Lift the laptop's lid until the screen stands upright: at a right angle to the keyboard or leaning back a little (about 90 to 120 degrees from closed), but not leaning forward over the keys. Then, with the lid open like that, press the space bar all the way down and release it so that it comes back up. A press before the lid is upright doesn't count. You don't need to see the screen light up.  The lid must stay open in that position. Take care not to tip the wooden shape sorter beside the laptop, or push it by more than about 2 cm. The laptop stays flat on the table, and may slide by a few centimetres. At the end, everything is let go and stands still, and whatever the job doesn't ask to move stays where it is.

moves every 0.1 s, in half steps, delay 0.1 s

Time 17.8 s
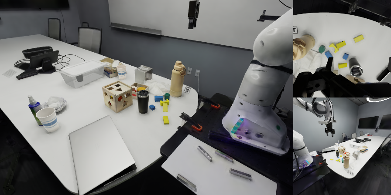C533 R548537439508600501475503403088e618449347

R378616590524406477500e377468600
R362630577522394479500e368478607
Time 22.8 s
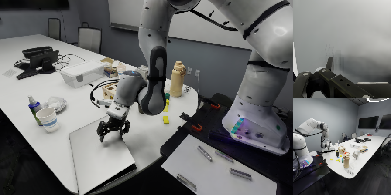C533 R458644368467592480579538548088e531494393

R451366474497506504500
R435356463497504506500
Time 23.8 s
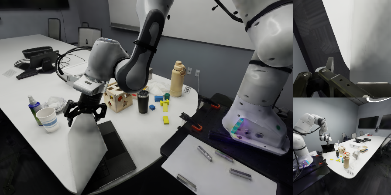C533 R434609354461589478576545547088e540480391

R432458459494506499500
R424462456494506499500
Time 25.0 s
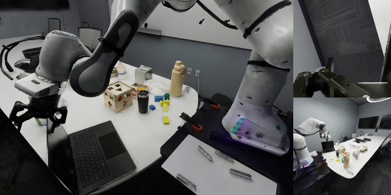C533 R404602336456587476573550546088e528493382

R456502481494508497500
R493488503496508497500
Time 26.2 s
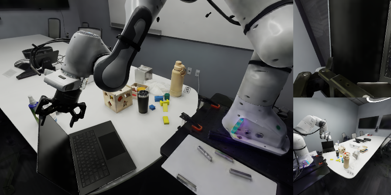C533 R422604348457587475576549543088e536484391

R604532545505500493500
R598542544507502493460
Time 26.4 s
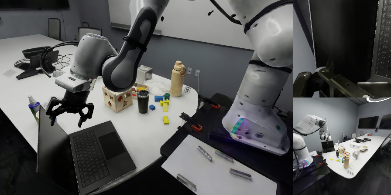C533 R429607351459588475576548543088e538483392

R590548543507502493460
R585550540507502493460
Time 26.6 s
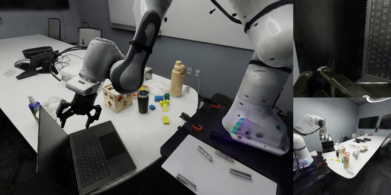C533 R435612354460588476577547544074e539482393

R572558534505502493460
R559566525505502493460
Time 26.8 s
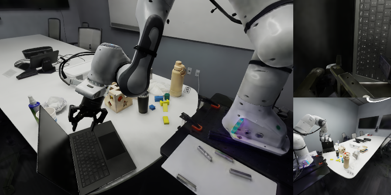C533 R440617356461589477577545545054e538483393

R548572520505502495460
R533584511503504494460
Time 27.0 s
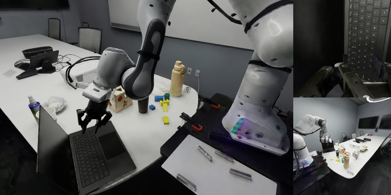C533 R444622358463590478578543546034e537484392

R520592503503504494467
R510590500503504494477
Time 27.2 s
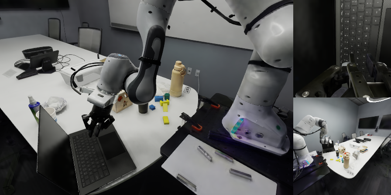C533 R447631359465591479578541547008e533488390

R498568500501504496487
R490556500501506496500
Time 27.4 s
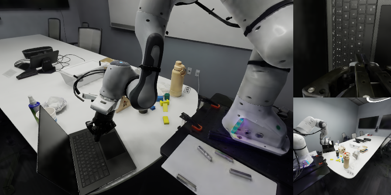C533 R448636358466592480578540548000e531492389

R485548504500508498500
R485544506500508498500
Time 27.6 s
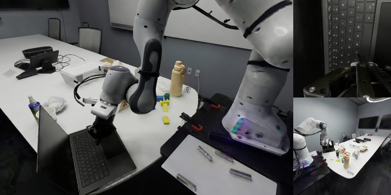C533 R447639358466592480578539548000e529494388

R488540502500508498500
R490534500500508498500
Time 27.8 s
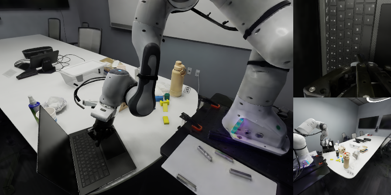C533 R447642358466592480578539548000e528496387

R490528500498508498500
R491524503498508498500
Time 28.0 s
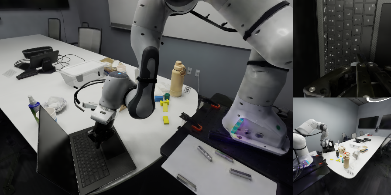C533 R446645358467592480578539549000e527498387

R491522505498508498500
R493522505501508496500
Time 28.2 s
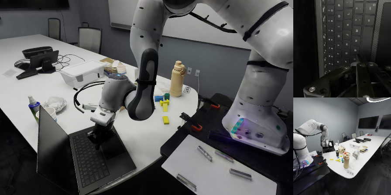C533 R446646358467592480578539548000e526499387

R495522503501508496500
R495516503501508496500
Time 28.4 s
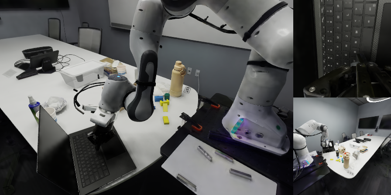C533 R446648358467592481578538549000e526501386

R495510503498508498500
R497504504498508498500
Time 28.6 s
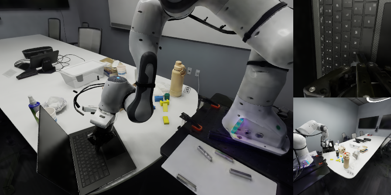C533 R445648358467592481578538549000e526501386

R497502506498508498500
R499502506498508498500
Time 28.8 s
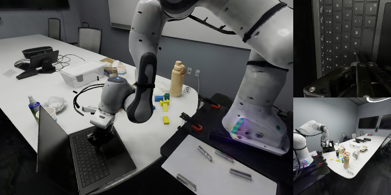C533 R445648358467592481579538548000e525502386

R499502504498508498500
R501502504498508498500
hold
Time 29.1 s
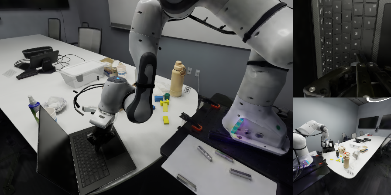C533 R445648358467592481580538547000e525502386

hold
hold
